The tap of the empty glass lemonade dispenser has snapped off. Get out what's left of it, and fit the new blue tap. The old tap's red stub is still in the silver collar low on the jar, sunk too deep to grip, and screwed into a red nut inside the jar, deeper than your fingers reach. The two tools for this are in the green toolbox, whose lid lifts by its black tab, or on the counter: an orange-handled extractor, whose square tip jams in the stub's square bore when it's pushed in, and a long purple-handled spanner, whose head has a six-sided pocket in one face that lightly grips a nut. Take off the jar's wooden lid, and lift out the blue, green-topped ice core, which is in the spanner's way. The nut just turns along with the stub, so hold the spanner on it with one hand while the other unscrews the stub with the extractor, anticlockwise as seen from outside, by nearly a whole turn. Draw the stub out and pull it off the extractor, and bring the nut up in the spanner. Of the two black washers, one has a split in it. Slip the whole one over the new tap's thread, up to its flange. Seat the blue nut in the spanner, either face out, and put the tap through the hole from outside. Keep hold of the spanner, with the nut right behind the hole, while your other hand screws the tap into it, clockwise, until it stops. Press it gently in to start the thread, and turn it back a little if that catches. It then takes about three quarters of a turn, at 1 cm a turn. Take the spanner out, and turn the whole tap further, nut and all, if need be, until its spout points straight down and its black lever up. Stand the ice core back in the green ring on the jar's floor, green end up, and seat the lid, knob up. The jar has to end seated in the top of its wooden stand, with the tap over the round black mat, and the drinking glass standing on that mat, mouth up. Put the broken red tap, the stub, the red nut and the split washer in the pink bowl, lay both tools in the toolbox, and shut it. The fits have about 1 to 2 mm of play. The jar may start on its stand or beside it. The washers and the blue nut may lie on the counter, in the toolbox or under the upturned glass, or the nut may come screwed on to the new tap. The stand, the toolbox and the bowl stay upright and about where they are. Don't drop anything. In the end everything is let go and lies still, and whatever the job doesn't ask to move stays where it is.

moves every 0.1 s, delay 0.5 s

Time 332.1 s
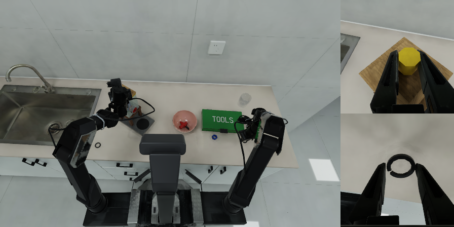C559 R608733349500600500597500525032 L439673395482534592598500520022

L498485501
L499487500
L500488500
L499489501
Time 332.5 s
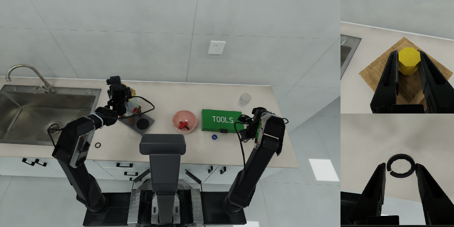C559 R608733349500600500597500525032 L439670395482535592598501519022

L499488501
L499491501
L499494500
L499496500
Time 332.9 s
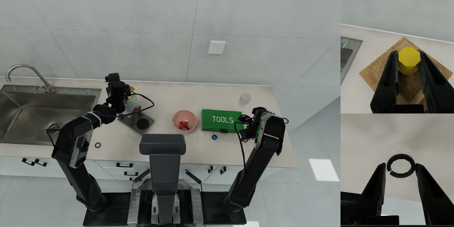C559 R608733349500600500597500525032 L438666395482535592598501519022

L499497500
L500497500
L499497500
L500497500
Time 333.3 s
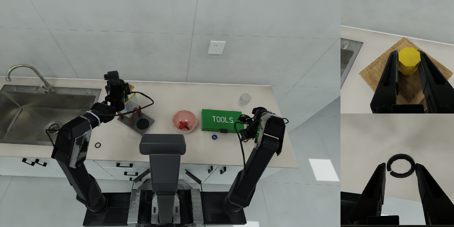C559 R608733349500600500597500525032 L438663395482534592598500520022

L500498500
hold
hold
hold
R490499502501497500490 L495498493498497499490
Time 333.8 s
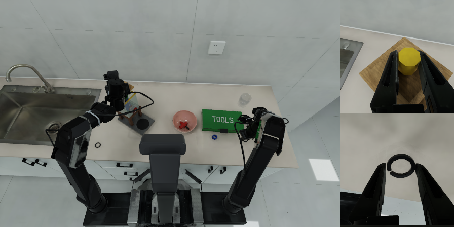C559 R608733349500600500597500525032 L438663395482534592598500520022

R480497505501495500490 L491496487497494498490
R468495508502493501490 L485493480497490497490
R463493510503491501490 L482492476497489497490
R463492510503491501490 L483493475497489497490
R462493509503491501490 L483493475497489498490
R462493510503491501490 L482495475498488498490
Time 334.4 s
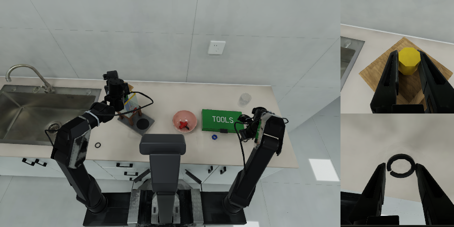C559 R607733349500600500596500526032 L437662394479536591598501522022

R461492510503490502490 L481495474498488499490
R475494507502494501490 L489497483498493500490
R474495508502494501490 L488503486499492500490
R469494509502493501490 L483509484500489500490
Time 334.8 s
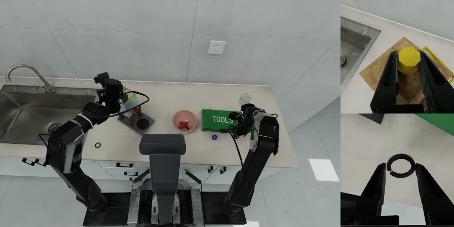C559 R592730353498600504592500538032 L428660384464541584592499540022

R460493511503491502490 L479512481499487501490
R474496506502494501490 L486510487499492501490
R474497506501494501490 L488519493499493502490
R470496508502493502490 L485528494500491502490
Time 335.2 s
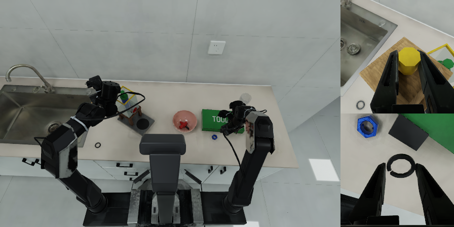C559 R582728357496600506589500546032 L422658377455542578586498551022

R461494511503491503490 L481536493499490502490
R474496507502494501490 L488526495499493501490
R474496507501494501490 L490526499500494501490
R469496507501493502490 L490532503500494501490
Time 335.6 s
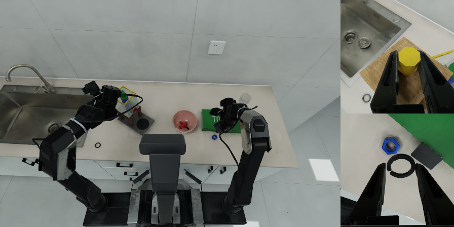C559 R570725360494599510584500554032 L416662372444542572578498562022

R461494510503491503490 L487540503499493502490
R473496506502494502490 L491531502498495502490
R473496507501494502490 L491529501499495501490
R468495508501493502490 L490532502501493501490
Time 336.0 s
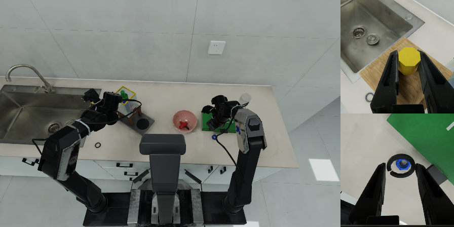C559 R560723364491599512579500562032 L411671370437540566572498570022

R461495510503491503490 L488539503500492502490
R472497506502494502490 L492532502498495502490
R476500505501495502490 L491529501499495501490
R474501506501494502490 L489531502501494501490
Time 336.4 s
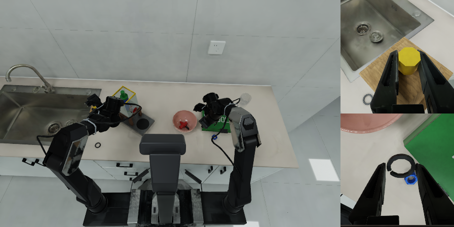C559 R549721367487598514573500569032 L407682371432540562567500574022

R469502508501493502490 L487538502500493502490
R477502505501495502490 L491531500498495502490
R485510503500497501490 L491530501499495502490
R490518501500498501490 L490532502500494501490
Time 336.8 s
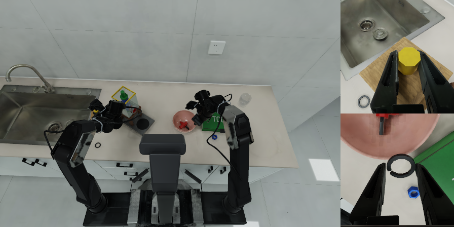C559 R539719371483597516567499575032 L404694373427538557561500579022

R489522500 L488540502500493501490
R492517497 L491529500498495502490
R496520497 L493526500499496502490
R498524499 L494526500500497501490
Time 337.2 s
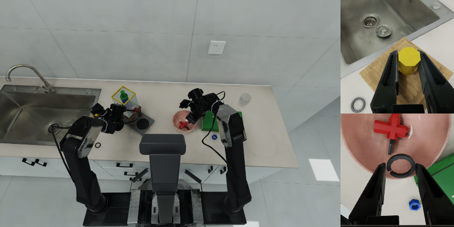C559 R531720373481597516562500578032 L400705374423537552556500583022

R499524497 L495527499500497501490
R499519496 L496525497
R500514497 L498521498
R500510499 L499517498
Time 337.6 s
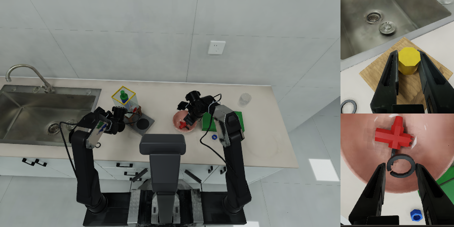C559 R528725374479596516561500579032 L397716375419535546550500587022

R500509499 L499515498
R500508499 L499512498
R500506498499499500514 L499511498
R500504498499499500514 L499510498
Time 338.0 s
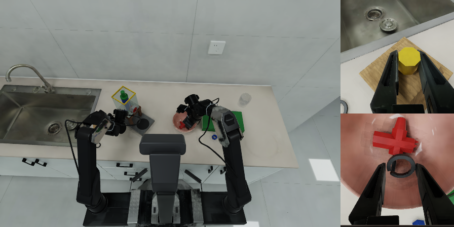C559 R527733374479596516561500579032 L396725376417534545547499588022

R500502499500500499512 L499511498
R500502499 L499511498
R499502498 L499509498
R499502498 L500506498499500500522
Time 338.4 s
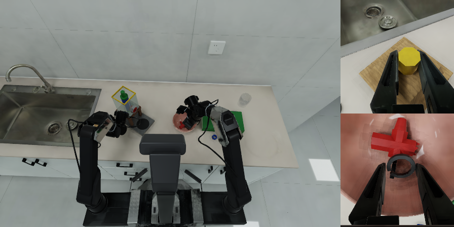C559 R527735374479596516560500580032 L396728376417534545547499588022

L500503498499500500522
L500502498499500500518
L500503498
L499503498
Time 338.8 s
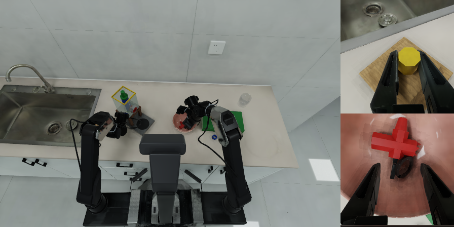C559 R527735374479596516560500580044 L396731376417534545547498588022

L500502498
L500501498
hold
hold
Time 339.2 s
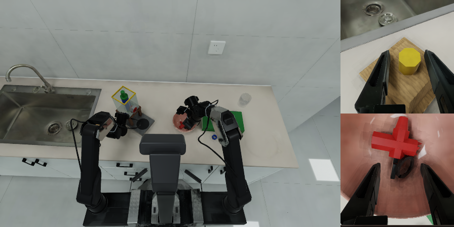C559 R527735374479597516560500580044 L396732376417534545547499588042

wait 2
R500488500 L507494497
R500476500 L514487495
R502460503501501502500 L522475494500502499500
R504449506502502503500 L528466495501503498500
R515459510504506504540 L525461500500505498508
R525475514506509506540 L519461504499508498508
R534487513505511505540 L515461506499508497500
